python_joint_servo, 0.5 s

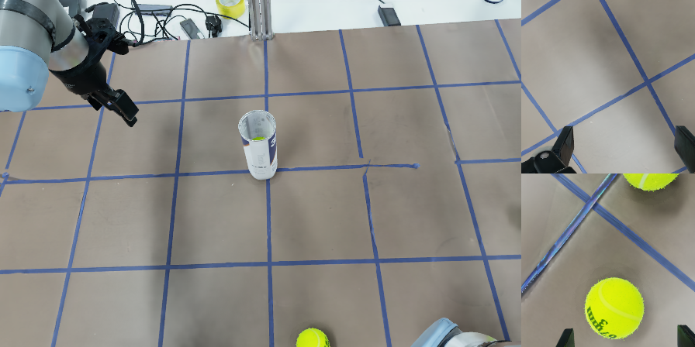R joints 40 -84 124 -131 -90 90, 388 -622 88, 0 0 -100, -65 76 0, 87. L joints -84 -103 -92 -74 90 36, 587 299 233, 0 -1 -100, -49 -87 0, 87. Camera 187 -29 799, 41 5 -91, -2 -100 -6
right.servo_j([0.701, -1.470, 2.172, -2.291, -1.563, 1.570])
right.gripper.move(0.087)
left.servo_j([-1.467, -1.797, -1.611, -1.284, 1.570, 0.625])
left.gripper.move(0.087)

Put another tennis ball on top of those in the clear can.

right.servo_j([0.699, -1.426, 2.177, -2.337, -1.568, 1.571])
right.gripper.move(0.088)
left.gripper.move(0.088)
